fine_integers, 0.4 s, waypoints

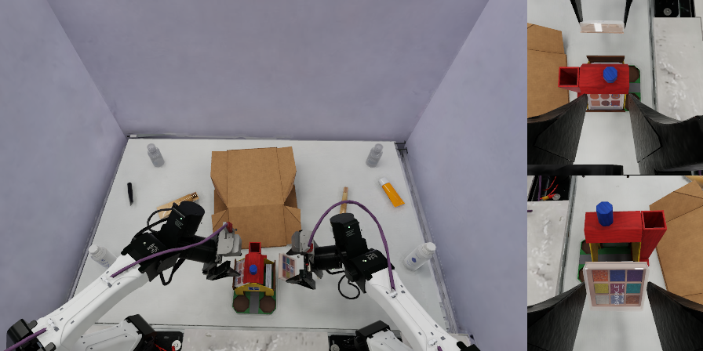R 181 -90 158, 1 92 -40, 100 -2 -1, 70. L 172 45 203, -1 -86 -50, -100 1 1, 50. Camera -86 -35 980, 56 2 -83, 2 -100 -1
18058,-8997,15768,-15249,-14835,-9901,6987,17235,4512,20332,15786,-15877,8976,5027

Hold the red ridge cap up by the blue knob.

18054,-9045,15648,-15196,-14817,-9972,2857,17069,3148,19247,15838,-15874,8937,5021
